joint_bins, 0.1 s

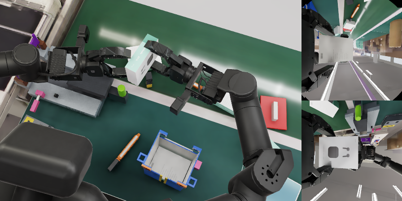R joints -61 -47 69 -72 36 -54 -18, 503 -30 294, 19 98 -4, 0 4 100, 98. L joints 118 125 96 -108 152 17 -16, 455 -34 300, 33 -94 3, 0 4 100, 108. Camera 51 -217 1200, 32 11 -94, 34 -94 0

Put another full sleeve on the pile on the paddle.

128 128 128 128 128 128 128 220 128 130 128 129 128 127 128 255
